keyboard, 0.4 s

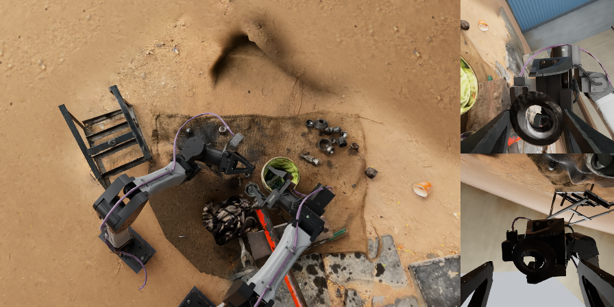R 99 818 136, -66 32 68, -60 32 -73, 77. L 60 816 168, 95 -5 -32, -16 -93 -32, 49. Camera 1100, 0 97 26, 100 0 0

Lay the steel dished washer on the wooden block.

R> a10 f4 w10 L> x5
